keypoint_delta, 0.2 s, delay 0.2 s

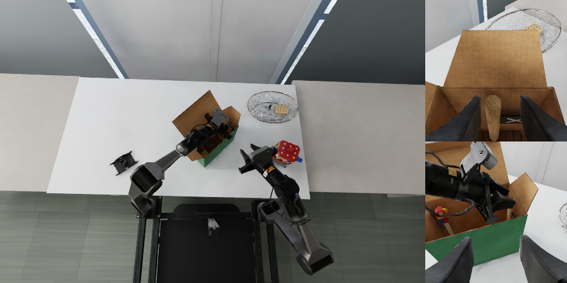R 164 754 223, -43 50 75, 87 1 50, 43. L 94 880 405, 60 54 59, 70 0 -71, 38. Camera 1108, 3 95 32, 100 -3 0

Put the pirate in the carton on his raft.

R526526513522505519539507502 L477468478501503497494503503
